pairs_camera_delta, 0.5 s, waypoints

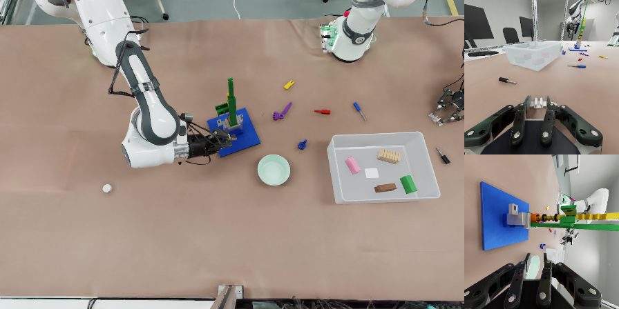R -5 -48 954, 83 -14 54, 40 -53 -75, 30. L 822 -151 1091, -74 62 25, -55 -78 31, 37. Camera 1022, -4 -35 -94

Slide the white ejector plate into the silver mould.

R: position x=+0 y=+0 z=+0 grip=-1 | L: position x=-1 y=+2 z=+2 rotation rx=+0.0 ry=-0.2 rz=+0.6 grip=-37
